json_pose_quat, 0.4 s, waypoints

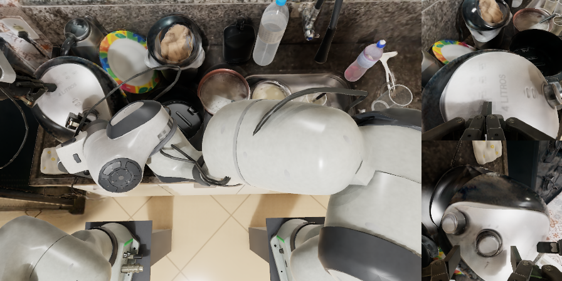R 335 295 296, 54 49 -68, 14 74 66, 69. L 426 408 322, 34 -47 -81, -81 -59 0, 1. Camera 71 -21 974, 29 -1 -96, -2 -100 0
{"right": {"position": [0.335, 0.295, 0.296], "rotation": [0.243, 0.165, 0.901, 0.319], "gripper": 0.069}, "left": {"position": [0.426, 0.408, 0.322], "rotation": [0.138, 0.848, -0.434, 0.273], "gripper": 0.001}}

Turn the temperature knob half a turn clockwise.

{"right": {"position": [0.339, 0.298, 0.295], "rotation": [0.247, 0.165, 0.901, 0.317], "gripper": 0.068}, "left": {"position": [0.430, 0.406, 0.311], "rotation": [0.140, 0.846, -0.439, 0.269], "gripper": 0.000}}
